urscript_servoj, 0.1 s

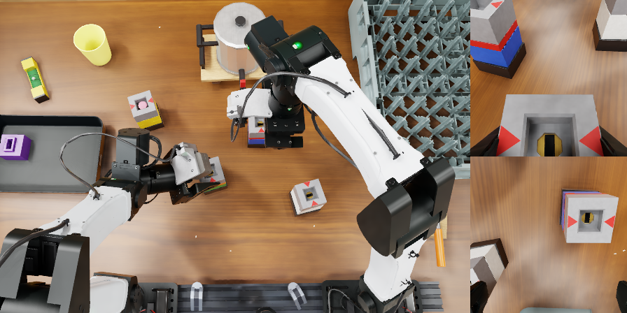R joints 29 114 110 -85 -1 -62, 325 -57 183, -1 4 -100, 100 1 -1, 91. L joints -6 86 28 1 52 51, 258 81 81, 23 -83 -50, -96 -27 0, 52. Camera 33 24 898, 30 0 -95, -1 -100 -1
servoj([0.5142, 1.9882, 1.9265, -1.4894, -0.0217, -1.0766]) # right
rq_move(6) # right
servoj([-0.0975, 1.4944, 0.4816, 0.0256, 0.9051, 0.8847]) # left
rq_move(111) # left

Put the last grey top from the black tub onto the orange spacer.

servoj([0.4773, 1.8220, 1.6907, -1.4031, -0.0284, -1.0168]) # right
rq_move(102) # right
servoj([-0.0974, 1.4939, 0.4804, 0.0244, 0.9049, 0.8853]) # left
rq_move(3) # left
